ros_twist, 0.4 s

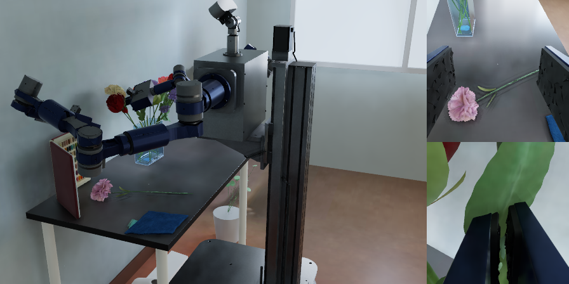R 639 -134 287, 89 25 -37, 36 -89 28, 3. L 456 311 345, -9 -88 -46, -100 9 1, 51. Base. Camera -492 1564 844, 35 -87 -34, -93 -37 0

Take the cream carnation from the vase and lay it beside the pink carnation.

right_twist: {linear: {x: 0.015, y: -0.009, z: 0.057}, angular: {x: 0.09, y: -0.03, z: -0.03}}
right_gripper: {position: 0.000}
left_twist: {linear: {x: 0.000, y: 0.000, z: 0.000}, angular: {x: 0.00, y: 0.00, z: 0.00}}
left_gripper: {position: 0.052}
cmd_vel: {linear: {x: 0.000, y: 0.000}, angular: {z: 0.000}}
